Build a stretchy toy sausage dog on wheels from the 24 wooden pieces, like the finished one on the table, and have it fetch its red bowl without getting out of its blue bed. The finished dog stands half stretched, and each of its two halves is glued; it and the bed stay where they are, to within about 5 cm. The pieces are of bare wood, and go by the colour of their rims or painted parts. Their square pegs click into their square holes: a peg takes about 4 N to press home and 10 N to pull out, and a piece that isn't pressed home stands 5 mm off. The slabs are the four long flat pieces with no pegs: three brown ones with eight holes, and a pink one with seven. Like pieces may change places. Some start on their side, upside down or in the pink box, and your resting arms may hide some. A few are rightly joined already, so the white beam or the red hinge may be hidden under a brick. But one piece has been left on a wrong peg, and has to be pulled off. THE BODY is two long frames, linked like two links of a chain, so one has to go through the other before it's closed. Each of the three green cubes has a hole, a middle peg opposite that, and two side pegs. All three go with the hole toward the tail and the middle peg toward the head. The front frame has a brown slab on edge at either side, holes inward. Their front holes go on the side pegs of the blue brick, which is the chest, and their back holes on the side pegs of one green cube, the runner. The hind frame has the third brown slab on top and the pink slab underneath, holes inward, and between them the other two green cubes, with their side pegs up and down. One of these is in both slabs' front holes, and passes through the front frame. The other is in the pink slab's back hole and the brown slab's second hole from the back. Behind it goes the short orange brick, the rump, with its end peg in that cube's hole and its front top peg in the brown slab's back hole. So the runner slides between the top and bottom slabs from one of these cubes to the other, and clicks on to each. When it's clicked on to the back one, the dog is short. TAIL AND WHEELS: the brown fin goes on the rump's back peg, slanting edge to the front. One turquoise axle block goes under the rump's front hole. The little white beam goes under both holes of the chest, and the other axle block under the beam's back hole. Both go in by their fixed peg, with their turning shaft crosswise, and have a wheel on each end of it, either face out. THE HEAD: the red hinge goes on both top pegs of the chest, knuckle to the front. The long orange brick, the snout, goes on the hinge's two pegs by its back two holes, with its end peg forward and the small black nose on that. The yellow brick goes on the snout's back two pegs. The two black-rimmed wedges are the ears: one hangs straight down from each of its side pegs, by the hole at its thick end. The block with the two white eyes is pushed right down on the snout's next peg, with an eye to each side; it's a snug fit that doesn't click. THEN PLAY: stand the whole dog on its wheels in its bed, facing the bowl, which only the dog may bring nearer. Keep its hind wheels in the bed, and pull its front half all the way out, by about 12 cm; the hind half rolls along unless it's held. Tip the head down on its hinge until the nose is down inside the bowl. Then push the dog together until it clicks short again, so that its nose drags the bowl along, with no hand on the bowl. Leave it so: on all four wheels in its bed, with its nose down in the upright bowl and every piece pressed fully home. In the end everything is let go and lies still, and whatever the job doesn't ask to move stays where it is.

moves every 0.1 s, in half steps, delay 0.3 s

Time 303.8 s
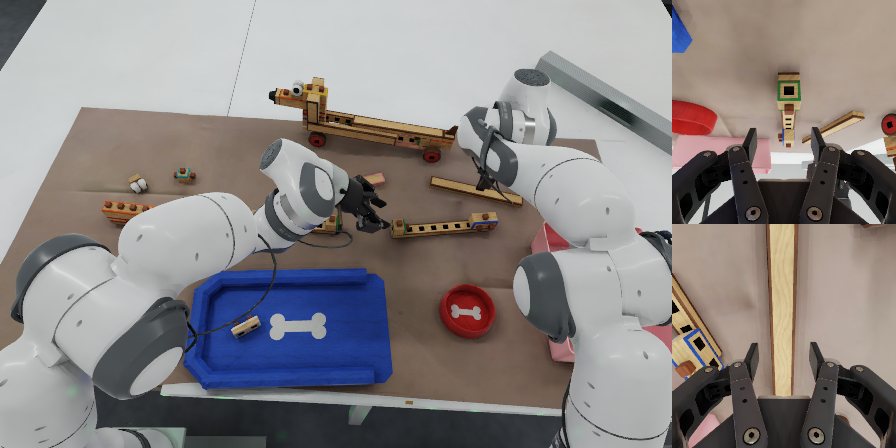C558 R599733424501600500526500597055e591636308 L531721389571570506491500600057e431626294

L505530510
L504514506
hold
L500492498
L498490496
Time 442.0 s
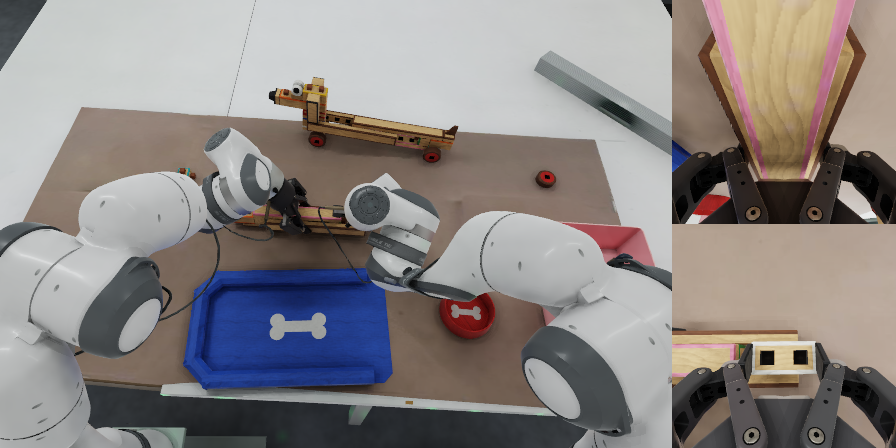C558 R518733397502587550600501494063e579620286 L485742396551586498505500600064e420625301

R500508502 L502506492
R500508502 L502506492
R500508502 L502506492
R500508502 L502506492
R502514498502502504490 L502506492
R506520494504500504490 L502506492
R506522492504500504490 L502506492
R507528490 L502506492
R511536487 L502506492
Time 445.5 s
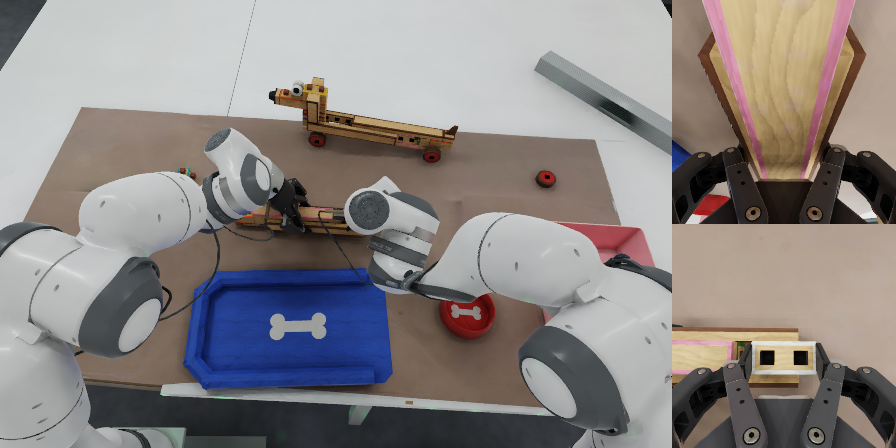C558 R518734397502586551600500496063e578620286 L485742396551586498505500600064e420625301

L500506494
R500500500498500500514 L500504496
R500500500498500500511 L500502500500500500490
R500500500498500500511 L500502500500500500518
R500500500498500500508 L500502500500500500518
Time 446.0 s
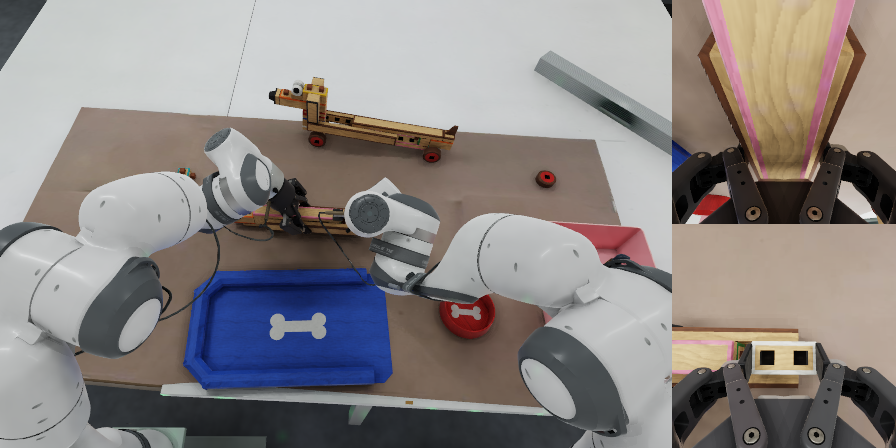C558 R518734397502585552600500496063e578620286 L485742396551586498505500600064e420625301

R496494502 L500502500500500500518
R494492502 L500500500500500500514
R494490502 L498490504
R496492502 L496484504
R496492502 L496484504
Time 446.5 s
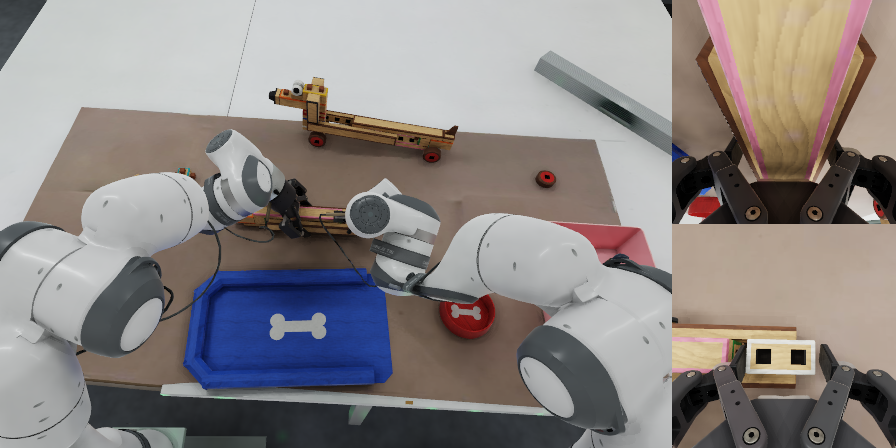C558 R519736397502586552600499497074e578620286 L485744396550586497506500600081e420626301

R498492502 L496484504
R498492502 L498484502
R498494500 L500486500
R498494500 L500490496
R500496498 L500494494
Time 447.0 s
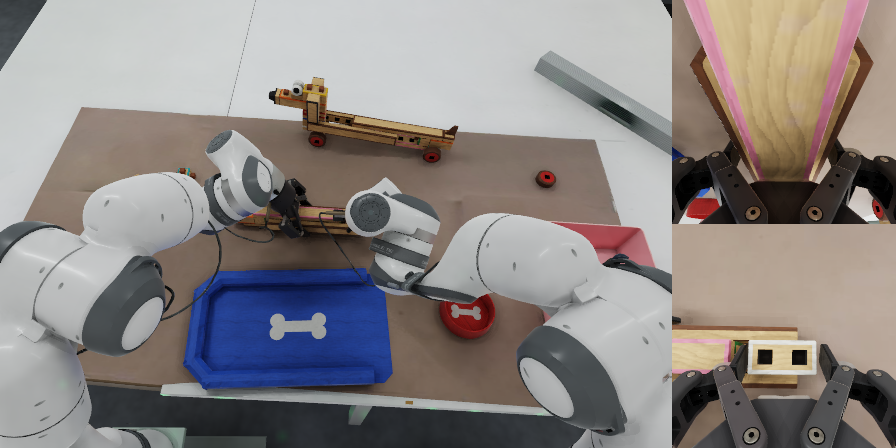C558 R518735397502586551600500496074e578620286 L485744396550586498506500600082e420626302

R499472484 L490472495
R500448468 L482450493
R514410457498500498500 L466422498499500512500
R527380446494500498500 L450402501497500524500
R553382445490500499500 L442414505498498532500
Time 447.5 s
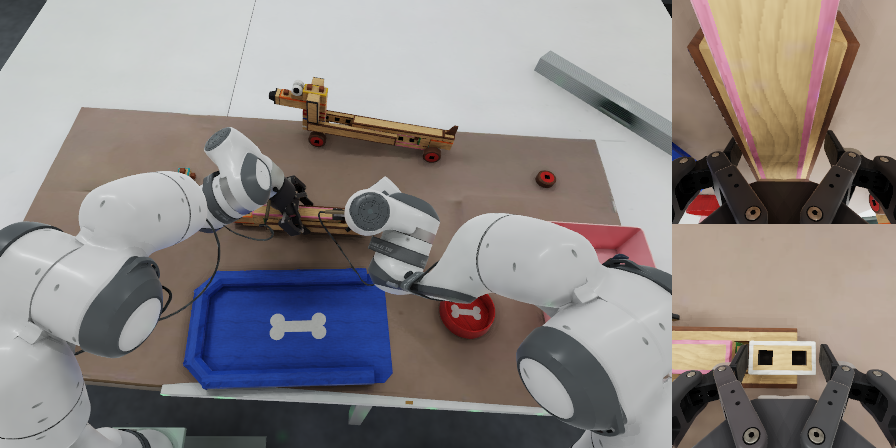C558 R518734397502586551600500496074e578620285 L485741397551586499506498600082e419625300

R573396448488500499500 L443434511500496536500
R586416457488500499500 L445458517500496536500
R598448462488498499500 L441482523500498538500
R604470464488498497500 L438494530500498538500
R608484466488500497500 L434498534500498538500
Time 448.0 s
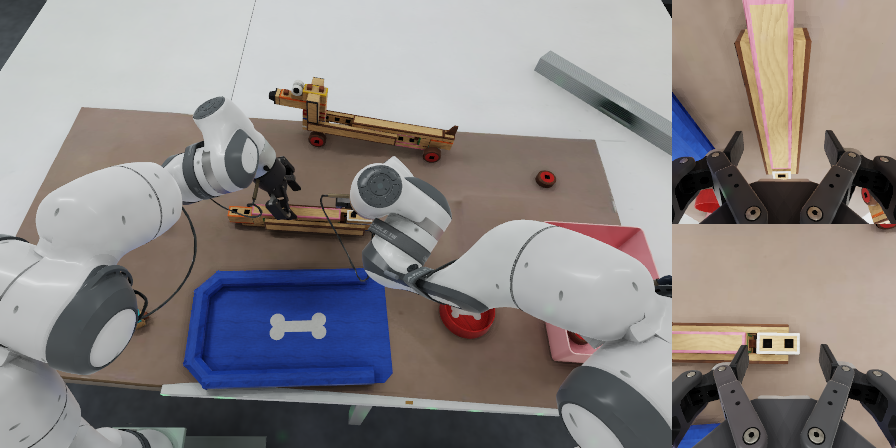C558 R521713392501588548600501496074e584613274 L476725399540592499506498600082e415620294

R612494465488500497490 L432502538500498540500
R614500465490500499490 L430508542500496540500
R616502463490500499491 L431512546500496540500
R588504467494500498500 L452516541502496530500
R588504467494500498500 L452516541502498532474
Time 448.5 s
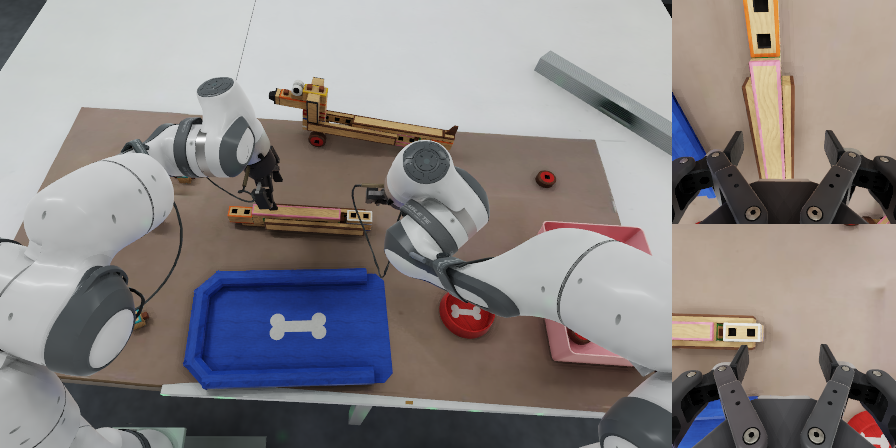C558 R535706389501591541600500498074e590610265 L465722402522598499507499600082e415620294

R590504465492500498500 L446516543502498534474
R602506464490500499500 L437514546502498540474
R584504469492500498500 L452510539502498532490
R586502469494500498500 L450510541502498532500
R588504467492500498500 L444510543504498534500
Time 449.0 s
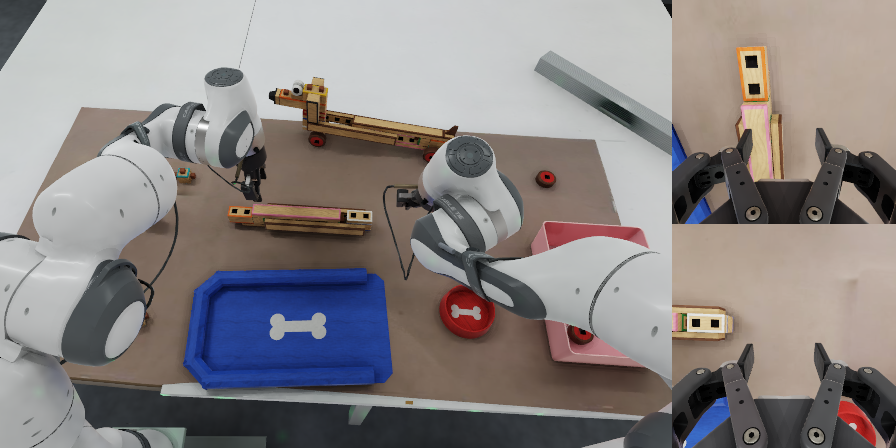C558 R550706386500593536600500499064e594608260 L453722406505600500507500600066e416621296

R600504464490500499500 L435510546504496538500
R582504467492502498500 L450510539504496532500
R584502467494502500500 L450508539504496532500
R586502465492500500500 L444508543504498536500
R598504462490500499500 L435506546504498540500
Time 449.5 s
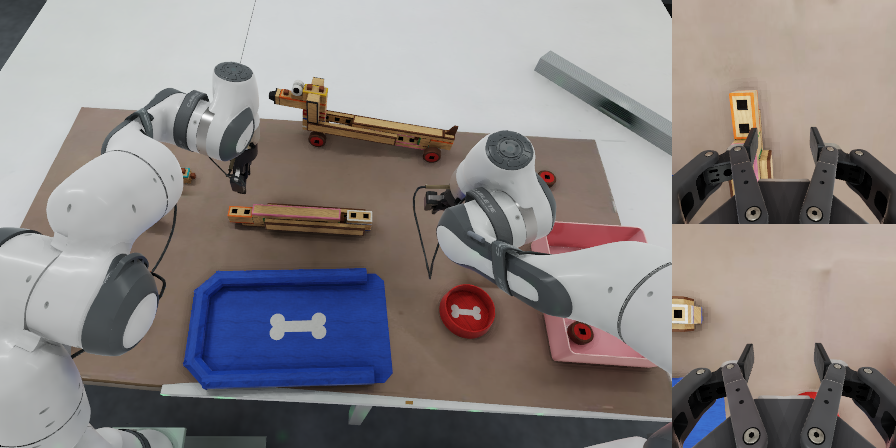C558 R567707384500595531600500499064e598608256 L441722412487599501507500600055e419624300

R580504467494500498500 L452506541504498532500
R582502469494502498500 L450506541504498534500
R582504467492500500500 L444506543504498536500
R594504463490500501500 L435504548504498542500
R576502468492500500500 L452504541506498534500
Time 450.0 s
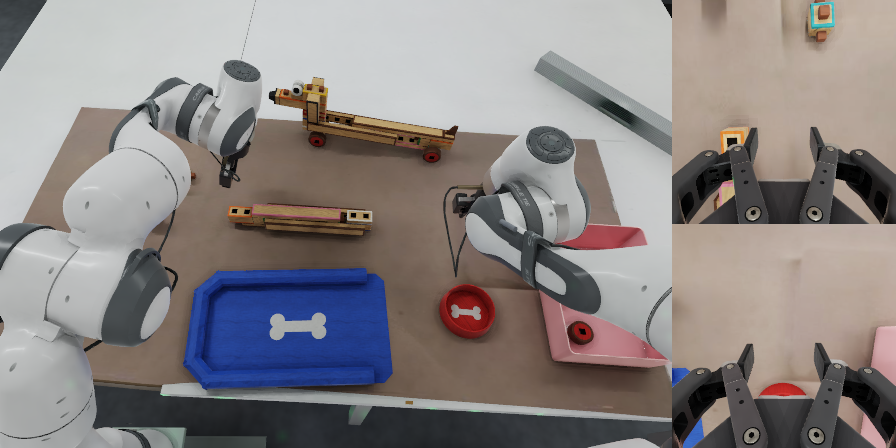C558 R580706382500596526600500500064e601607253 L432722416473596501507501600055e421627303

R580502467492502500500 L450504543506498534500
R582502467492500498500 L446504543506500536500
R594502467492500498500 L435500546506500540500
R574500472494500500500 L452502541506498534500
R578500471492502500500 L452504541506498534500
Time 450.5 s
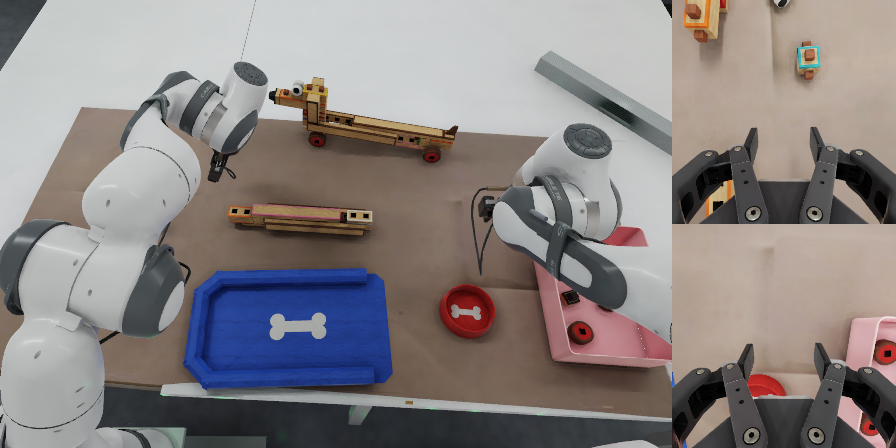C558 R595707378500598521600500500064e603607251 L421723421457590502507501600055e423631307

R580498471492502500500 L448504543506500538500
R594498470490500499500 L441504546506500542500
R575496478492500498500 L456504539506500534500
R579498477492502498500 L464518534506500530500
R581500479492502498500 L468530530505500526500
